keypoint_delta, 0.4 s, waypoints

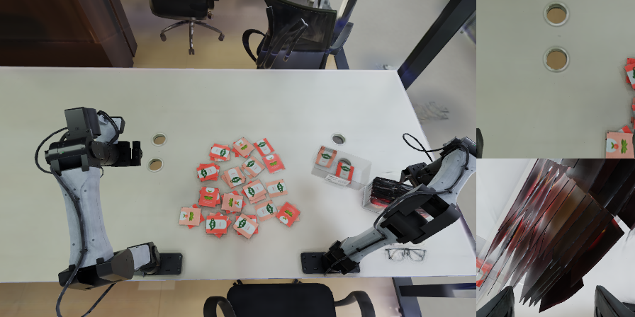R 596 807 313, -3 100 -1, 26 -1 -96, 53. L -322 664 358, -2 88 48, 100 0 3, 98. Camera 969, 2 89 46, 100 -2 0

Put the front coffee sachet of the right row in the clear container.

R571511436544501492462501516 L500500500
